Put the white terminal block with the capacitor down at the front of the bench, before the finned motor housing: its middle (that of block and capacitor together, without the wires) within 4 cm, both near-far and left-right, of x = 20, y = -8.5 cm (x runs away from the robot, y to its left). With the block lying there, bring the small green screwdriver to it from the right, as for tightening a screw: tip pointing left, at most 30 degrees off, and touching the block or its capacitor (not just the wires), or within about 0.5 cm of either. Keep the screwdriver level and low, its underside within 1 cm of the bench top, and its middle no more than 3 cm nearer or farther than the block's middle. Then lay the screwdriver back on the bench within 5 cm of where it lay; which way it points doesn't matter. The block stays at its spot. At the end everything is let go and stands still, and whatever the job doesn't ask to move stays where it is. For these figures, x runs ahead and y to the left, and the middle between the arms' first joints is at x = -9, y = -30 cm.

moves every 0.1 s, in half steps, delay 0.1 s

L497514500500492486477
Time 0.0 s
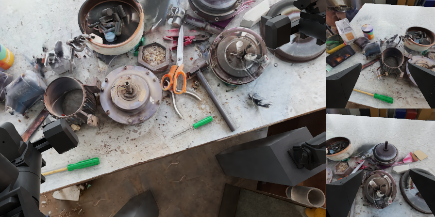C577 R567625340468560573592500540087 L435630268468569565590500545086

L492526500501482475478
L487548501501466455492
L483566502499456441508
L480576502498446433500
L482580501497440429500
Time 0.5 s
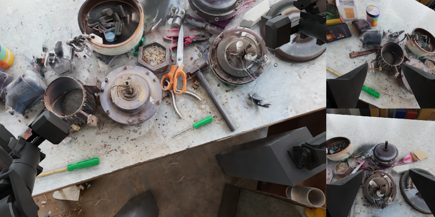C577 R567625340468560573592501540086 L431641270480580557566468568063

L480580499494434432500
L479580501491432435500
L480582502485430440500
L479582501483428441500
L480580499479426446500
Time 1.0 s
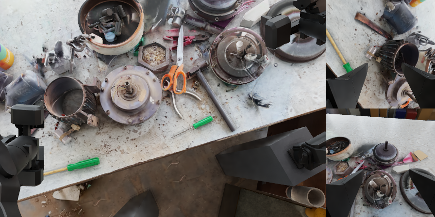C577 R567625340468560573592501540086 L422661272498591541494459591063

L480578499476426448500
L482576501475426455500
L480574502473428460500
L484560501477442470500
L489544500481456477500
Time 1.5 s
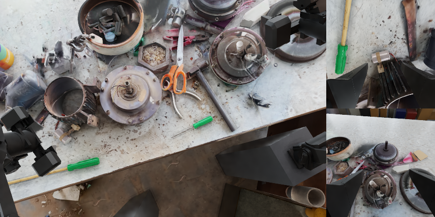C577 R567625340468560573592501540086 L414680272512596526435488575063

L493522498490478490500
L497506500497492497500
hold
hold
hold
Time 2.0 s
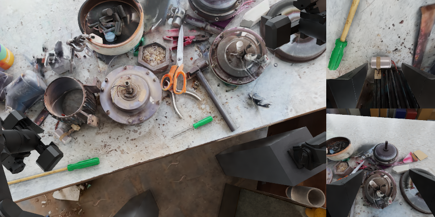C577 R567625340468560573592501540086 L413684272516596522424498565063

hold
L504516499500498500500
L511534498500496500500
L513548499
L513552505499496499500
L508540506
L506528503
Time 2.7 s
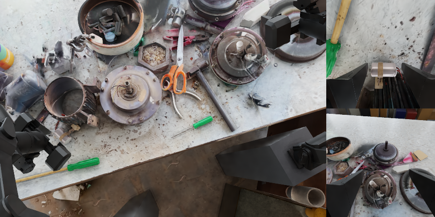C577 R567625340468560573592501540086 L415694272516596522423498564063

L501510501
L501504499
hold
hold
hold
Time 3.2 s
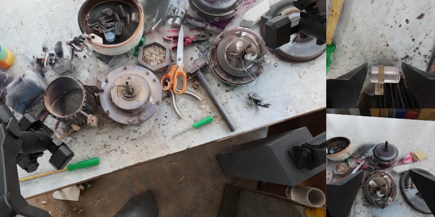C577 R567625340468560573592501540086 L415696272516596522423498564063

hold
L500500500501500501470
L500500500500500500470
L500500500500500500484
L500500500500500500490
L500502500500500500490
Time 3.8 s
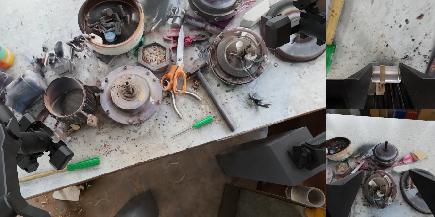C577 R567625340468560573592501540086 L415696272516596522423498564044

L500500500500500500490
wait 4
L510490490
L523478481
L549468468
L564462460
L579466456500502500490
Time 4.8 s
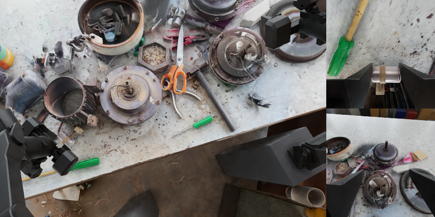C577 R567625340468560573592501540086 L422691267515596522423498564044

L589470457500504500490
L599478465500506500490
L601484471
L597508486500504500490
L591526500501506501490
